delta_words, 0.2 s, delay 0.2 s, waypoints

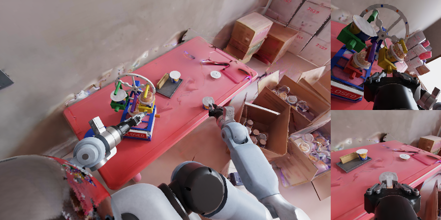R 260 804 570, -9 51 86, 99 0 11, 18. L -93 667 423, 51 40 76, 70 -71 -10, 17. Camera 883, 0 83 55, 100 0 0

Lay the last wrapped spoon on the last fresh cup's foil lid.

R down 1 tipaway 0 close 18 L left 7 up 7 near 12 tipaway 0 open 15
